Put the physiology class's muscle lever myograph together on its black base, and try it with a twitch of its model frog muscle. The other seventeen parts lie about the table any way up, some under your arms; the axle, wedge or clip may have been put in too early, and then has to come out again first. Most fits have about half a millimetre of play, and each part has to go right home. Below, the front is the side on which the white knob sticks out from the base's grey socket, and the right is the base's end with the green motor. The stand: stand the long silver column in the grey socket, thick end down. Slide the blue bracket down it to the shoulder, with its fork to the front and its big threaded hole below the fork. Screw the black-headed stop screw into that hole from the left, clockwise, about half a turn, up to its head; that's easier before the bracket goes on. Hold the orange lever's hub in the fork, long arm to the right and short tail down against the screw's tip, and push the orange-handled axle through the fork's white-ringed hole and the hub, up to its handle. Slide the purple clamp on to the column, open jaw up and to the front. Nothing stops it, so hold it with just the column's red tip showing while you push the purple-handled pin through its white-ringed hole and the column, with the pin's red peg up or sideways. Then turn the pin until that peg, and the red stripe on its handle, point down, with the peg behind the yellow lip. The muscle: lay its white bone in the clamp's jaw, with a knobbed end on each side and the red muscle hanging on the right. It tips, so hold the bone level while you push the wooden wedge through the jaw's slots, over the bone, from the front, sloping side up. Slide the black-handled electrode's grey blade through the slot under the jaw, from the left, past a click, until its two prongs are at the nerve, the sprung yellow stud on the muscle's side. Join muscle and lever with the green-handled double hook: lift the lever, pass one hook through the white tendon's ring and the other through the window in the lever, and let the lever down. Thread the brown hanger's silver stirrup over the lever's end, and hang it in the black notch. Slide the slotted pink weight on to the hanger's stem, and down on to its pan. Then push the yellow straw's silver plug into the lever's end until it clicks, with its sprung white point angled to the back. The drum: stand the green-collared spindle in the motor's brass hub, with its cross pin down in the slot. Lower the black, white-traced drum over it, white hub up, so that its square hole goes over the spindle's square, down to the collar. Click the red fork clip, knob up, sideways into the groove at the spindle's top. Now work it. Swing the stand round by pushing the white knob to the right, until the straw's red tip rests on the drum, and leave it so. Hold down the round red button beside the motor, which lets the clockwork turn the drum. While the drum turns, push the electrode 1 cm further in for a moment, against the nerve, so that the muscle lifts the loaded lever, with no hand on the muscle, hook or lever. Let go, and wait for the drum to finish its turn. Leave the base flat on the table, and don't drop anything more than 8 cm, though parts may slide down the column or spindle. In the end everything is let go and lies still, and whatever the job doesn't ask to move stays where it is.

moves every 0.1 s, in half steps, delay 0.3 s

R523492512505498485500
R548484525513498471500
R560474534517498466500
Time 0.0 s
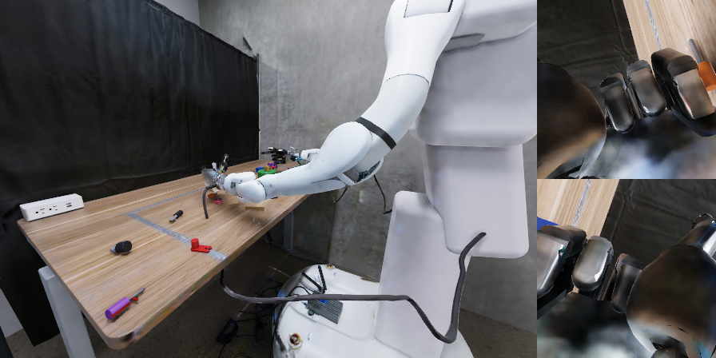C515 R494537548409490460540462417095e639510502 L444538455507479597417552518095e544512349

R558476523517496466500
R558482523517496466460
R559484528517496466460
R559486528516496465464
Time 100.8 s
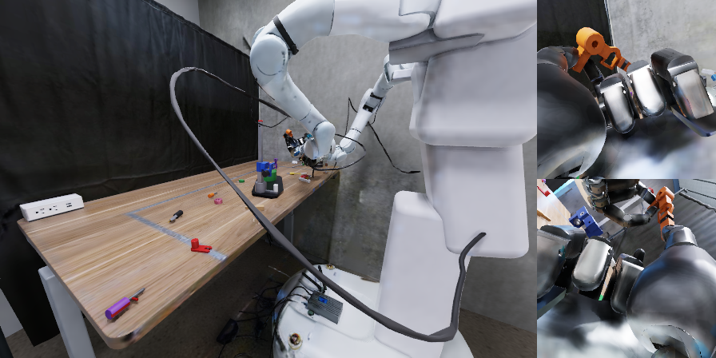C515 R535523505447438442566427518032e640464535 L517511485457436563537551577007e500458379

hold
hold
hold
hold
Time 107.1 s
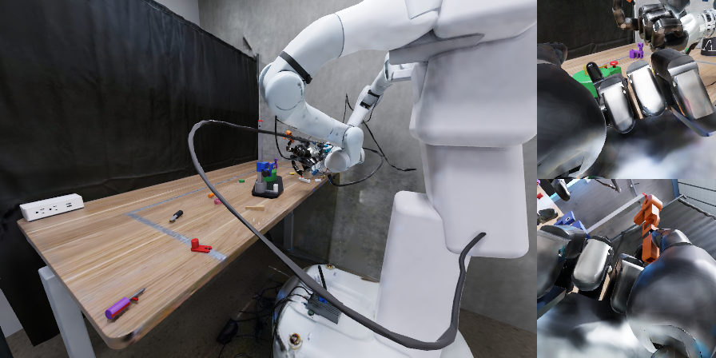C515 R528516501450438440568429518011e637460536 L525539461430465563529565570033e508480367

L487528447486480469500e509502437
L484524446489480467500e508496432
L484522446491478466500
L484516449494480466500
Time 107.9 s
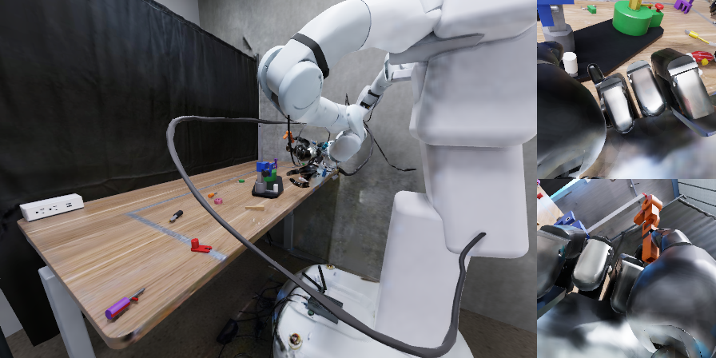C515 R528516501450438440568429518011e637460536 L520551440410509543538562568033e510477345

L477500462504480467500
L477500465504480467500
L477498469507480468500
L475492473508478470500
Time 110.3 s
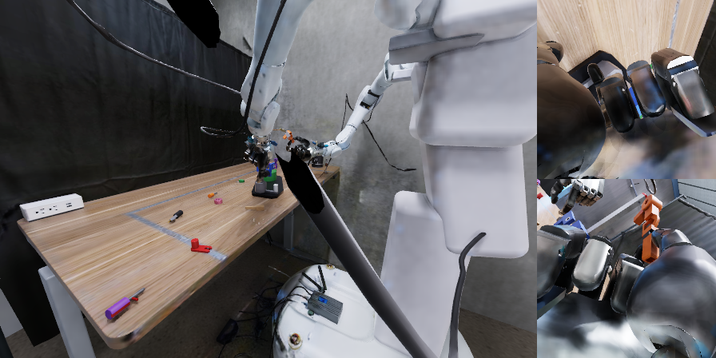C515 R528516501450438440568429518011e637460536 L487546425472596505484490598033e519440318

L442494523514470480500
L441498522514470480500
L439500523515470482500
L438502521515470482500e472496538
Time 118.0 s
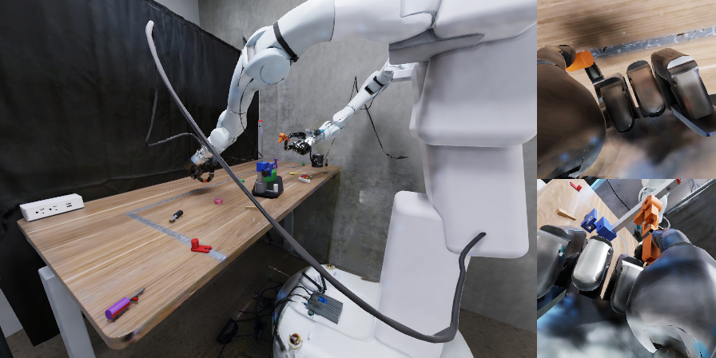C515 R521514493437467430538408510011e642442538 L422559471508595531400509499013e501458384

R484520481508496481492e459472506 L494430513500486484491
R484536481509496476492 L507434489500486477491
R485536483508496479492 L508432490502488480491
R482536485508496481492 L516434488505490481491
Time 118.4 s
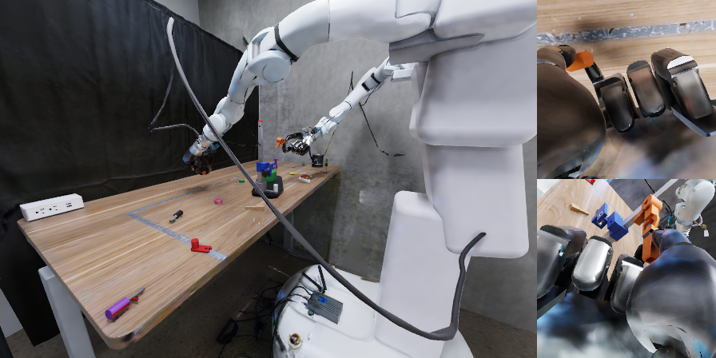C515 R518519490434480427525403505011e636438538 L422551474519594529404523487013e502454391

R482548483509496480492 L530438480505490478491
R484552481509496480492 L531436477505490478491
R481550476508498481492 L536438478507490477491
R478548471506498483492 L540442474510490478491e488470442
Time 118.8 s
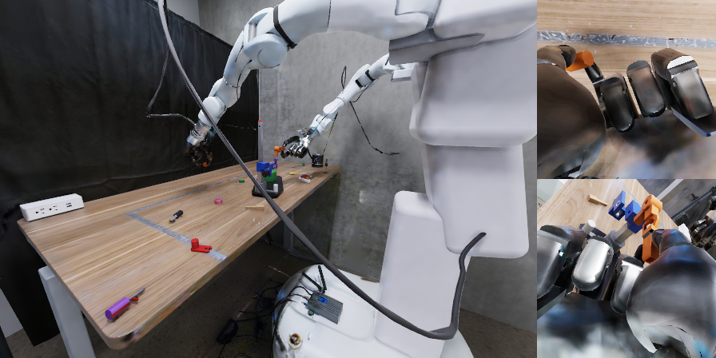C515 R514528486435494425509400499011e626435539 L425539470531589533410539479013e500445387

R479544466505498485492e448516491 L538446470508490479491e492476440
R488526479502498492492e474514495 L546448475512492477491
R495508491 L552446478514492477491
L544454472511490479491
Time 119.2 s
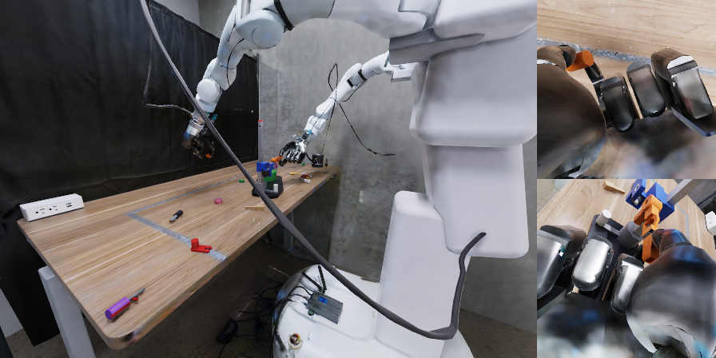C515 R511538481436506424497400494011e615435538 L432529463541582540419553474013e498438377

L546458472511490479491
L552460471514490477491
L544466472512490481491
L547470474512490481491
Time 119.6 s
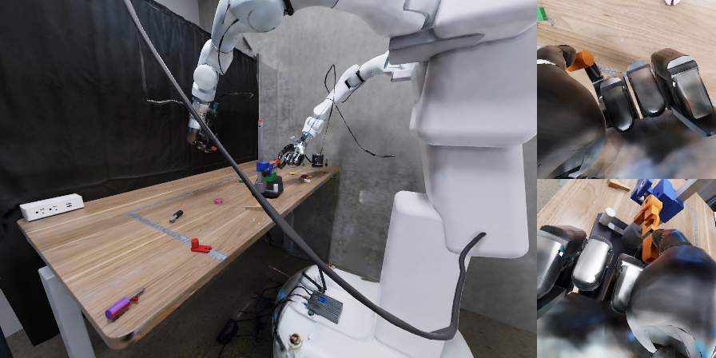C515 R510539480436507423496400495011e613436537 L442520458551570550431568475013e498435365

L556468473515488479491
L543478474511490484491
L547482477513490483491
L562482475517486478491
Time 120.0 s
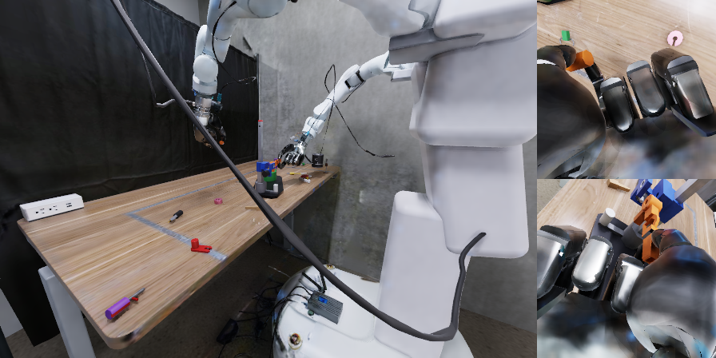C515 R510539480436507423496400495011e613436537 L452514452555556562445580477013e500434352

L544490476511490484491
L549494480513490483491
L562490479519486477491
L545500478511490484491
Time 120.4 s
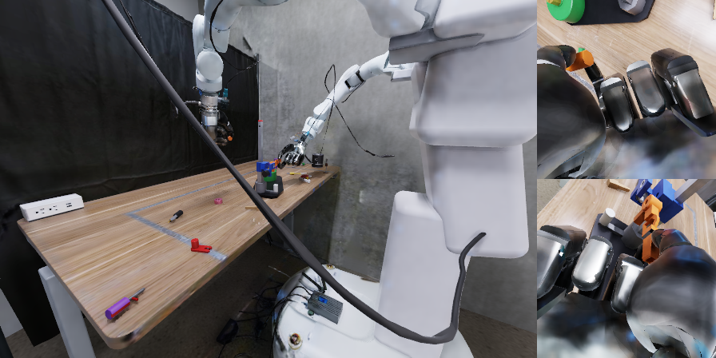C515 R510539480436507423496400495011e613436537 L461511447556543571458588480013e504436340

L549504485511490484491
L562504486517484478491
L573518477517480474491
L578522481519480473491
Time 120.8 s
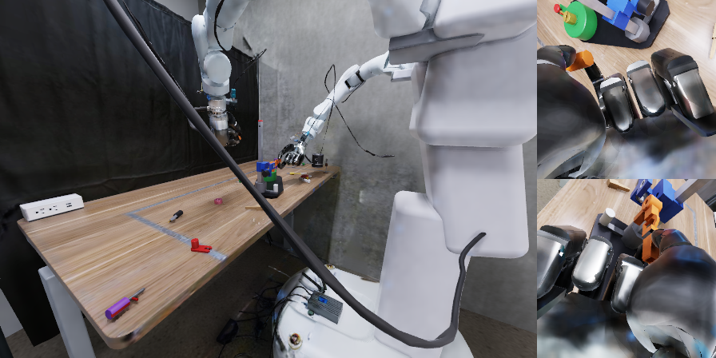C515 R510539480436507423496400495011e613436537 L471509445554527580471595488013e509439329

L580526485519480473491
L579532488519480473491
L580538494519478473491
L586542492521474469491e538478475
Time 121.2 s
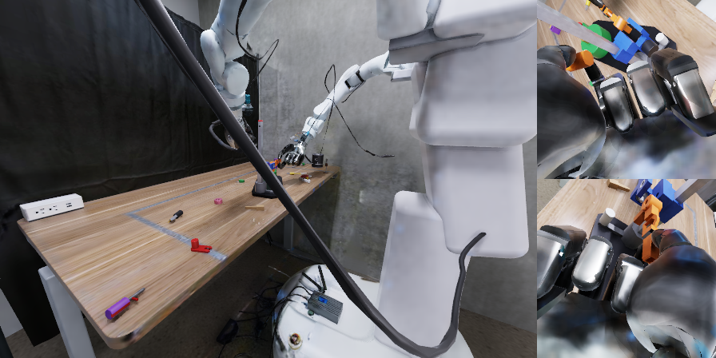C515 R510539480436507423496400495011e613436537 L484511441544506590490600498013e517442319

L578540490519478473491e533486478
L587552490519474470491e532500479
L593562496522472466491e523516484
L574550495514482473491
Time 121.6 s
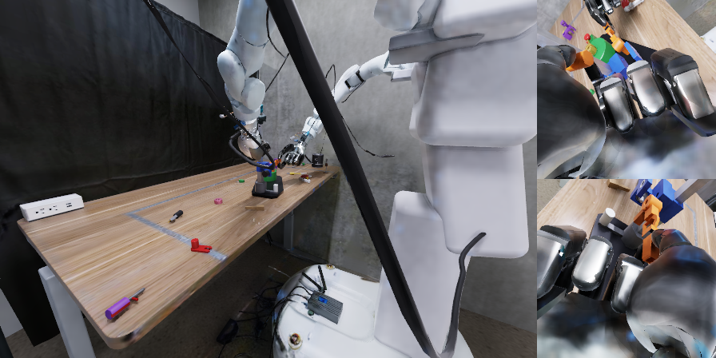C515 R510539480436507423496400495011e613436537 L492515442536494593501600506013e521441316

L544530492503496486491
L504498500
hold
hold
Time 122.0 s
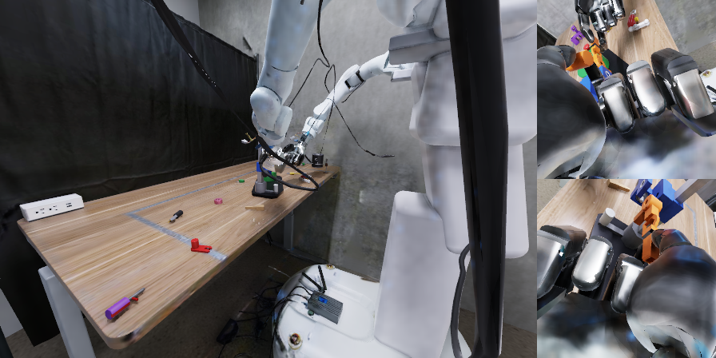C515 R510539480436507423496400495011e613436537 L503523441523481596514598516012e524442314

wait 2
L518500503484500493491
L535500504470500485491
L556494515468502482491
L562498521468504482491
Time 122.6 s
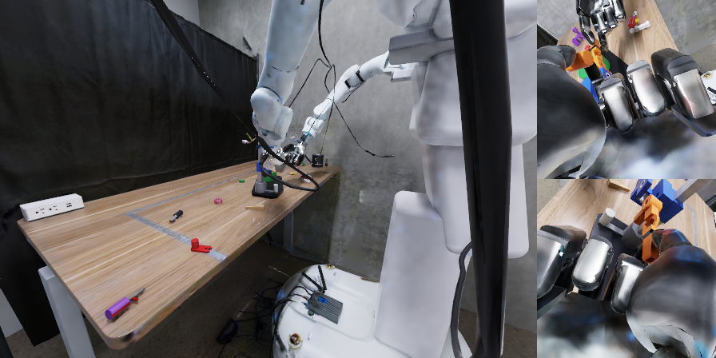C515 R510539480436507423496400495011e613436537 L505523441521487597518598509012e523439315

L569506526474506483491
L570512530480506486491
L569514529482506485491
L568514532491506485491e465502547
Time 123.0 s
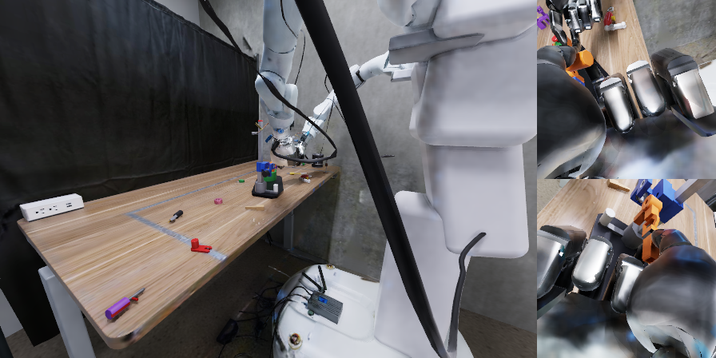C515 R510539480436507423496400495011e613436537 L515524444521503598530595490012e518434320

L567514534498504485491e470518539
L572518534500502484491
L549510524498502489491
L546510526512496488491
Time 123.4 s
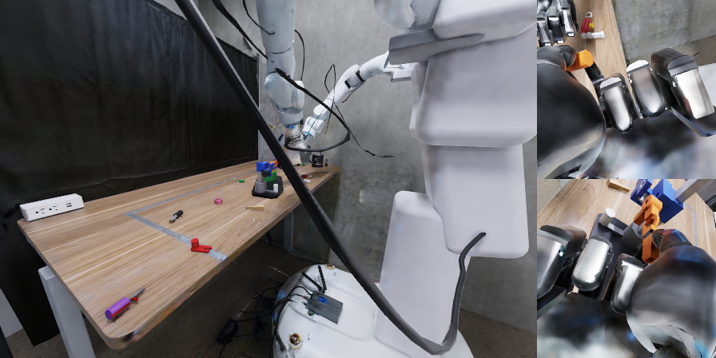C515 R510539480436507423496400495011e613436537 L528527450525508597540590482012e510431329

L548514534525488483491
L538522517528484485491
L507522500528480492491
L478526483527472498491
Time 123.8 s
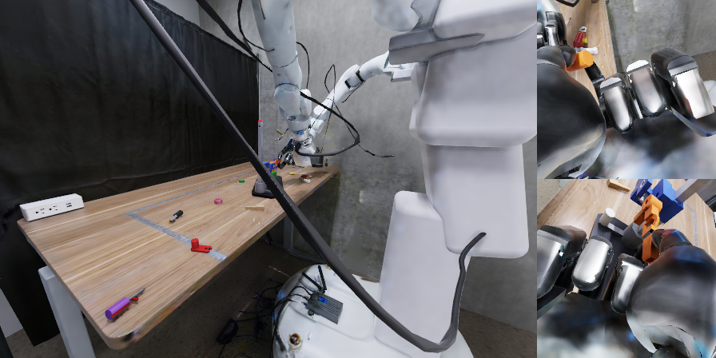C515 R510539480436507423496400495011e613436537 L537529456522498598548587492012e507436333

L466532471524470502491
L460536461520472507491
L463534462515476510491
L469530467511480507491
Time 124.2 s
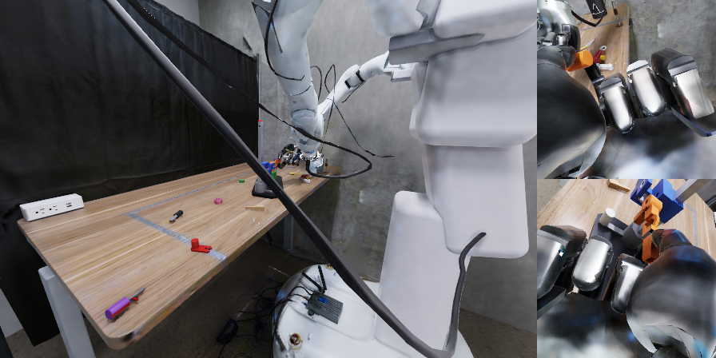C515 R510539480436507423496400495011e613436537 L534532455505477597547586518012e510448329

L474522476508486505491
L475516485503492505491
L475510489503494505491
L480506493503494505491
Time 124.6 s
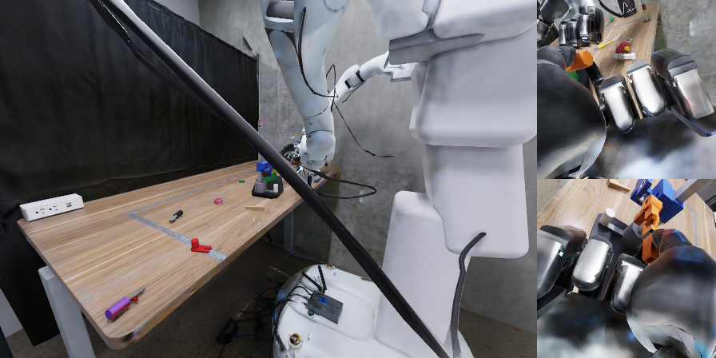C515 R510539480436507423496400495011e613436537 L527537449494468594539586532012e513455326

L484506493503494505491
L485504495502496503491
L486506497502496503491
L486504497
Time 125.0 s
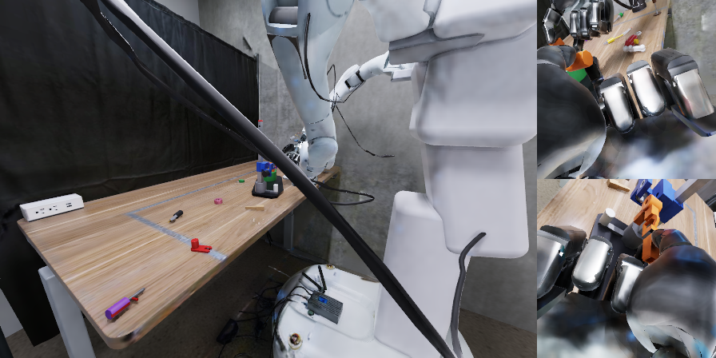C515 R510539480436507423496400495011e613436537 L523539447491465593535587536012e514456326

L488506496503496501491
L492502498
L497502499
hold
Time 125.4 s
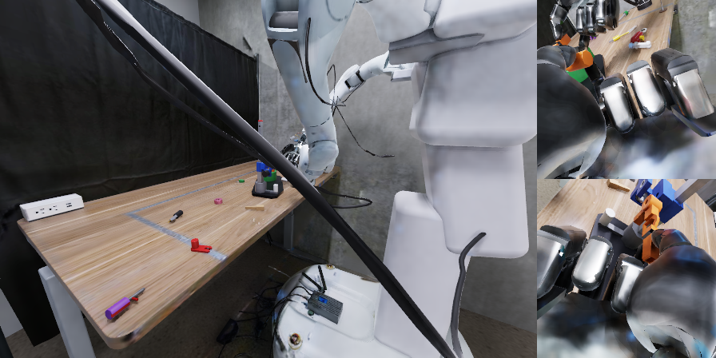C515 R510539480436507423496400495011e613436537 L520540447489464593532587538012e514457326

hold
R500500496501500502492
R498500489502500503492
R499500487
R499500491
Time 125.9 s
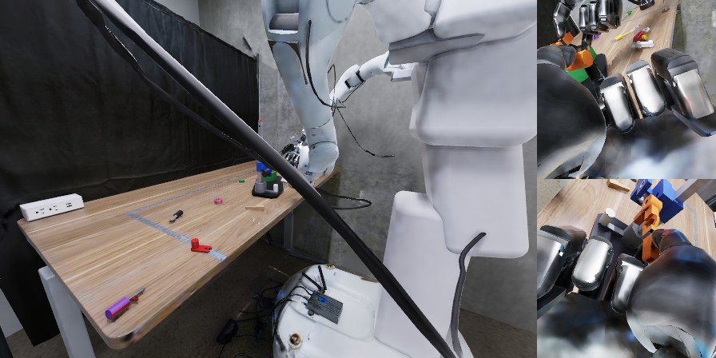C515 R510539479436506423496400495011e613436537 L520540446489463592532587538012e514458326

hold
hold
hold
hold
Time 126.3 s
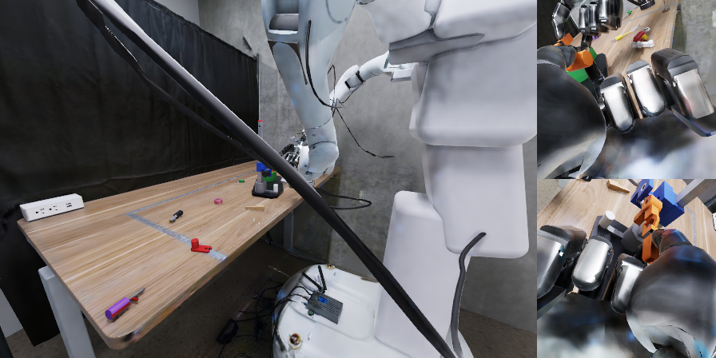C515 R510539478436506423497400494011e613437537 L520540446489463592532587538012e514458326

R499498498503500501492
R497498499
hold
hold
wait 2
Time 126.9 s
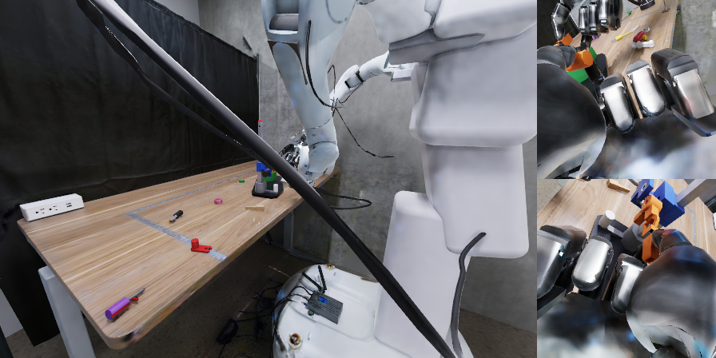C515 R510539477436507423497400493011e612437537 L520540447489463592532587538012e514458326

R497500499
R497500495
R495500491
R497502488
R499502487
R499502487
R500500488
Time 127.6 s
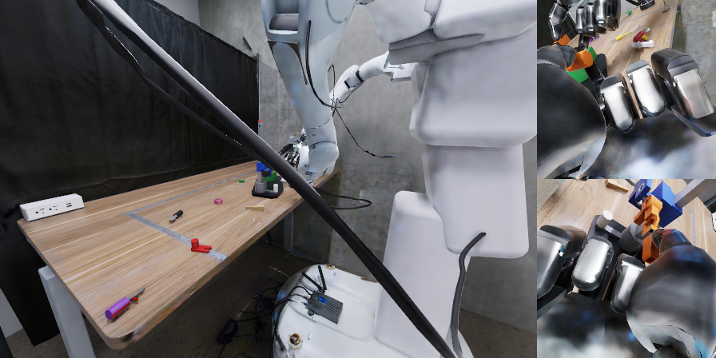C515 R508538477436507424498400493011e612437537 L520540447489463592532587538012e514458326

R501498490
R501498490
R501498490
R503498489
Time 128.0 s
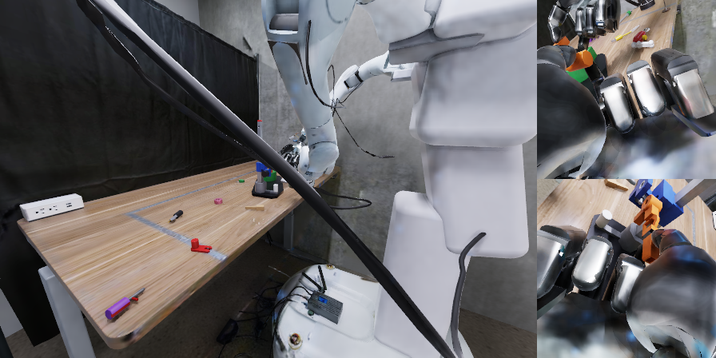C515 R508539477435508424497400492011e611437537 L520540447489463592532587538012e514458326

R503498489
R503498489
R503498489
R504498495
R507498500
R509498504
R508500509
R508502514
R509502515
R506502510
R504502502
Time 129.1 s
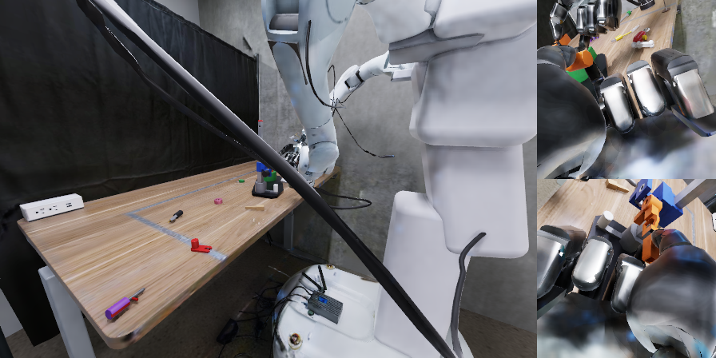C515 R509538478436507423498400493011e612437537 L520540447489463592532587538012e514458326

hold
hold
R503502493
R502502487497502499492
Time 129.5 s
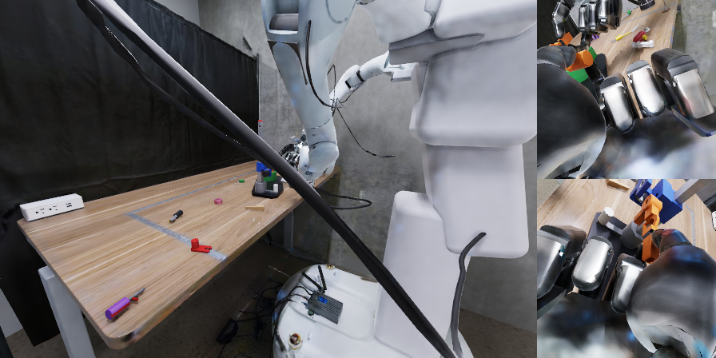C515 R510538479436507424498400493011e613437537 L520540447489463592532587538012e514458326

R502502487
R502502492
hold
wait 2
R500500496
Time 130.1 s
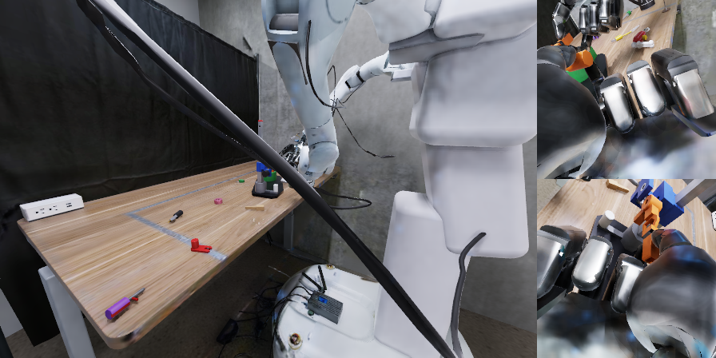C515 R510539478435506424497400494011e613437537 L520540447489463592532587538012e514458326

R498500492
R496500489
R496500489
R497500490
R497500490
R499500494
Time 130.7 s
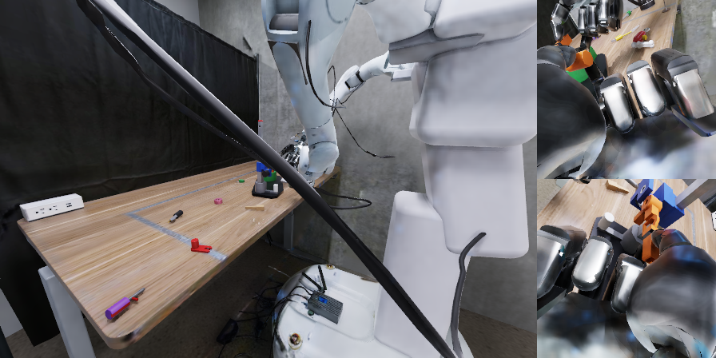C515 R509539476435506424497400494011e612437537 L520540447489463592532587538012e514458326

hold
hold
hold
R500502496
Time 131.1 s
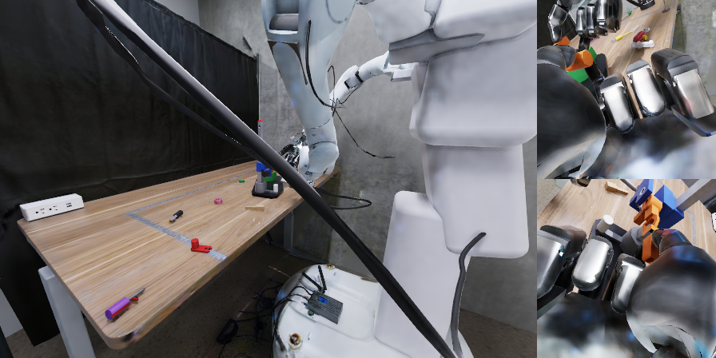C515 R509539475435506424497400494011e611437537 L520540447489463592532587538012e514458326

R498502492
R496500489
R496500489
R497500490
R497500490
R497500490
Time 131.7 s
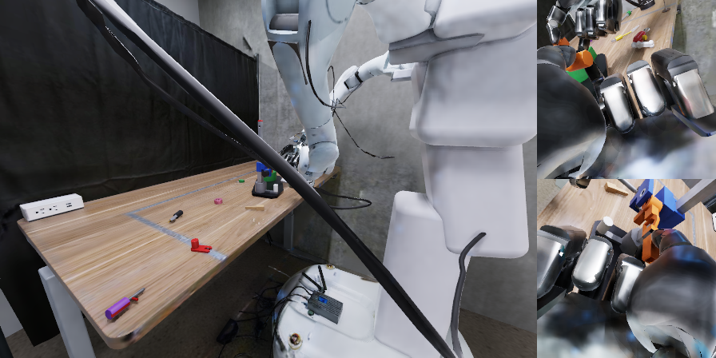C515 R508539473435506424497400494011e610438537 L520540447489463592532587538012e514458326

R496500489
R499500494
hold
hold
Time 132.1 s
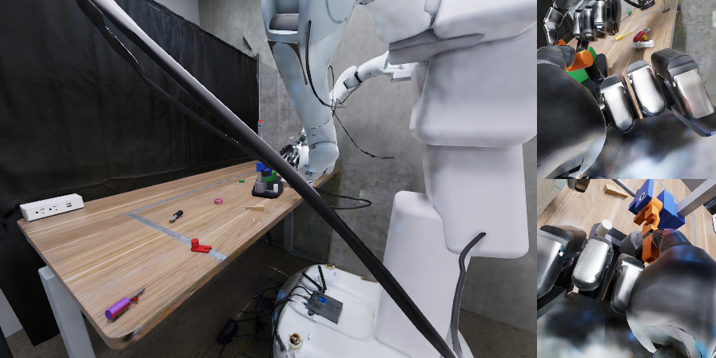C515 R507539472435506424497400494011e609438536 L520540447489463592532587538012e514458326

hold
R499500498
R499500498
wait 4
L496502498501498502491
L492502495502496503491
L491502493504496502491
L490502495505496504491
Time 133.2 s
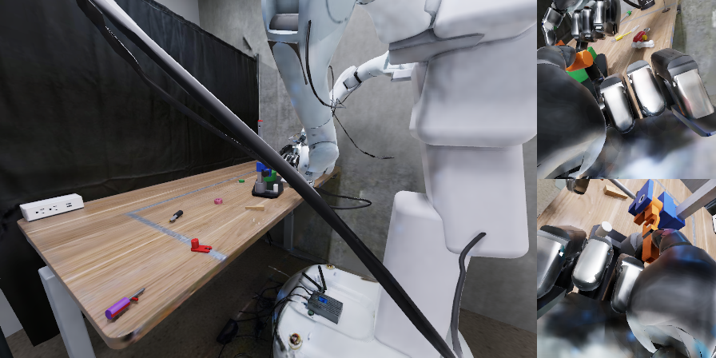C515 R507539471435506424497400494011e609438536 L520540446488463592532587539012e514458326

L493502497
hold
hold
hold
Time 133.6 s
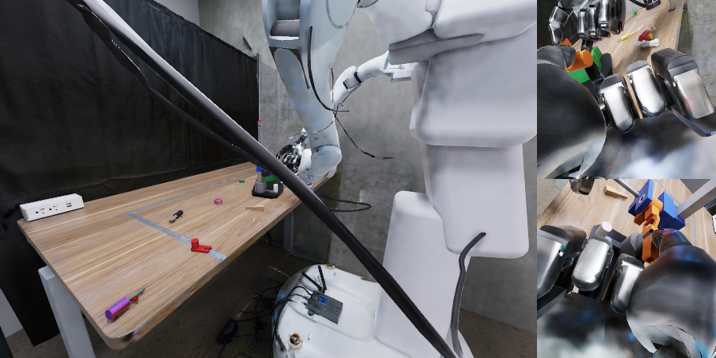C515 R507539471435506424497400494011e609438536 L518540445486461591529586541012e514460326

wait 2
L496500500
L494500501
L493500504
L491498505
L491498505
L490500503
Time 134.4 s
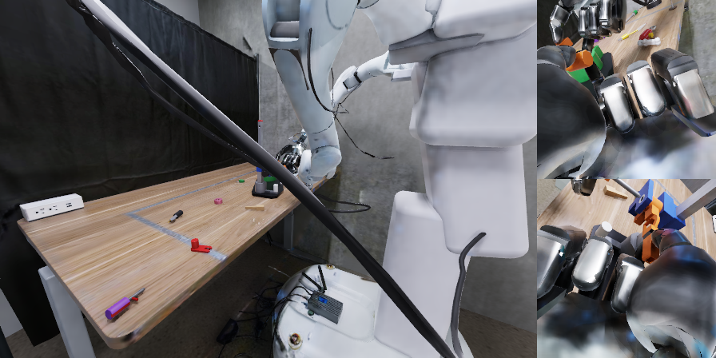C515 R507539471435506424497400494011e609438536 L518540446487461591529586542012e514460326

L490500503
L490498503
L492498502
L493498504
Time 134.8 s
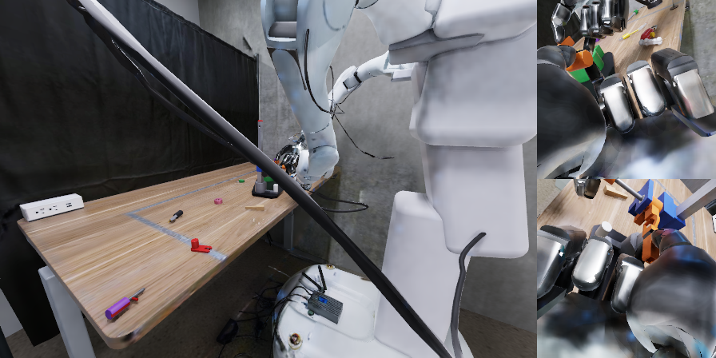C515 R507539471435506424497400494011e609438536 L516540446487461591529586541012e514460327

L491498505
L490498503
L490498503
L490498503
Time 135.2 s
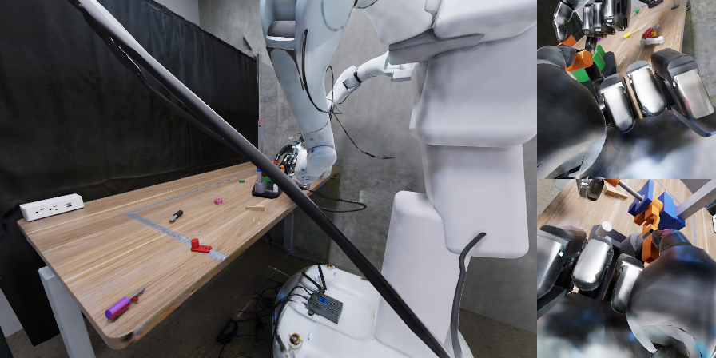C515 R507539471435506424497400494011e609438536 L516540447487461591529586541012e513460327

L490498503
L490498503
L489498502
L489498502
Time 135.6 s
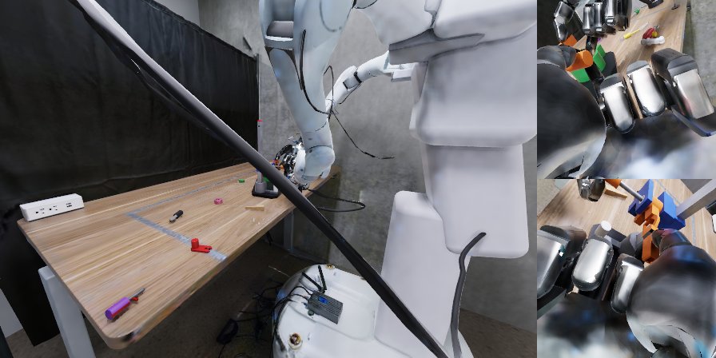C515 R507539471435506424497400494011e609438536 L515540447487461591529586541012e513459328

L492498502
L492498502
L491498501
L491498501
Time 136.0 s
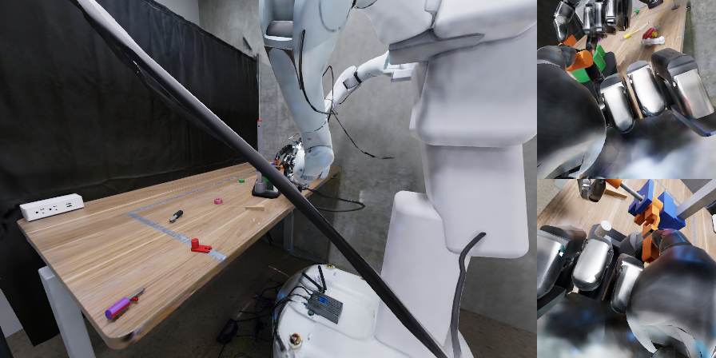C515 R507539471435506424497400494011e609438536 L515540447487461591529586541012e513459328

L491498501
L492498502
L492498502
L492498502
L494498501
L494498501
L493498500
L493498500
L496498500
L496498500
L496498500
L496498500
L496498500
L496498500
L496498500
L496498500
L496498500
L494498501
L494498501
L494498501
L494498501
L494498501
L494498501
L494498501
L494498501
L494498501
L493498500
L495498499
L496498500
L496500500
L496500500
L496498500
L495498499
L495498499
L496498500
L496500500
L496500500
L497498499
L496498498
L500500500
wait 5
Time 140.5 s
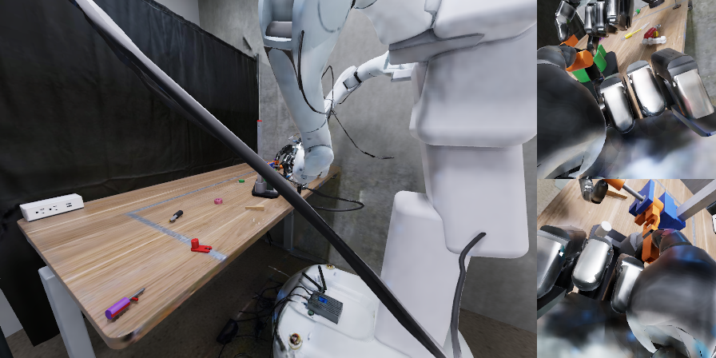C515 R507539471435506424497400494011e609438536 L515540448487461591529586542012e513459328

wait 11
L502500499
hold
R499498503
hold
hold
hold
L500500500
hold
hold
L498500501
hold
hold
L497500502
L497500499
L496500500
hold
hold
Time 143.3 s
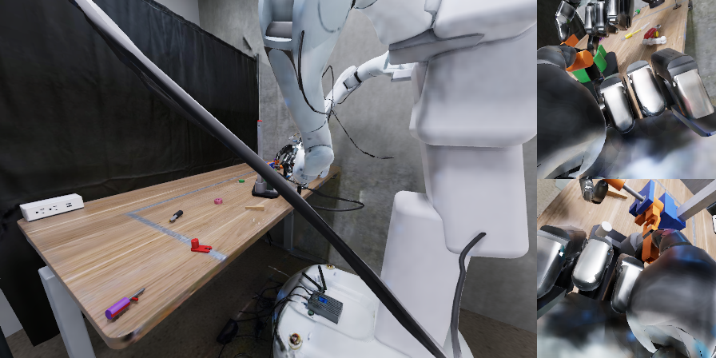C515 R507538471435506424497400494011e609438536 L515540448487461591529586542012e513459328

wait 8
R499502498 L496500500
R496504498 L496500500
R496504498 L496502500
R498504497
hold
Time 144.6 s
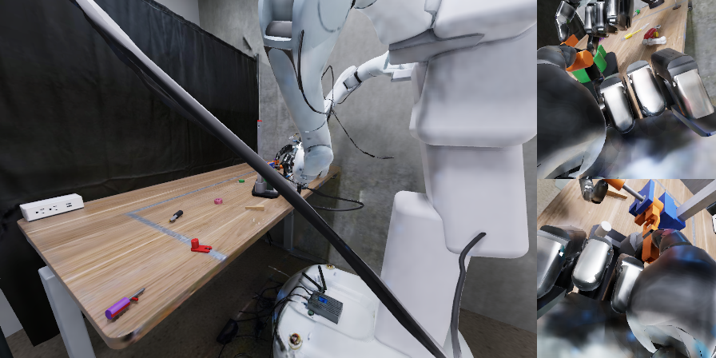C515 R507539471435506424497400494011e609438536 L514540448487461591529586542012e513459328

R501502497 L498500501
hold
R501500497 L500500500
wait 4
R502498499 L502500499
hold
hold
hold
L500500500
hold
L500500500490500503491
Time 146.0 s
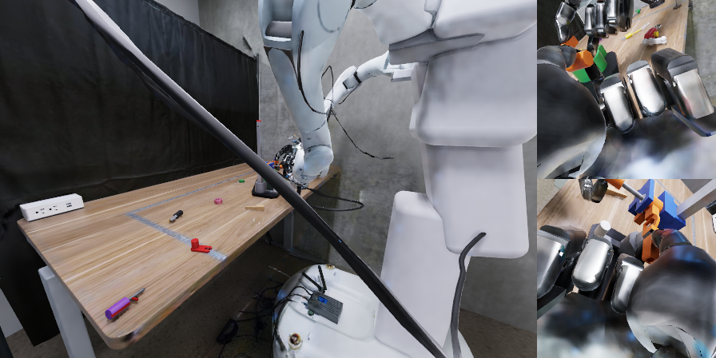C515 R506539471435506424497400494011e608438536 L514540448487461591529586542012e513459328

L498500501481500507491
L497498502477500509491
L497498502478500511491
L497498499497500502491
L499500498515500493491
L497502499523500491491
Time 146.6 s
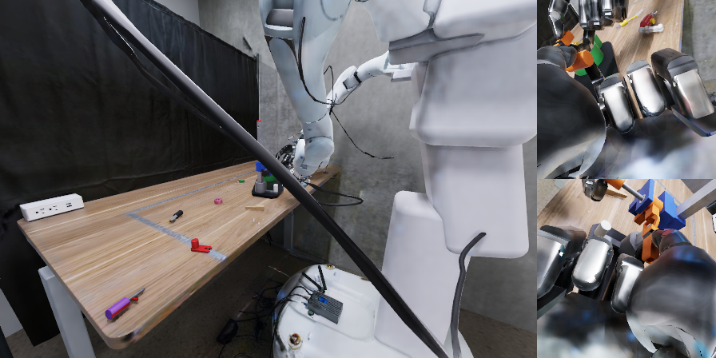C515 R507539472435506424497400494011e609438536 L514540448489473596523593529012e513457327

L496502500522500489491
L494502501520500490491
L494504501519500493491
L495504503503500501491
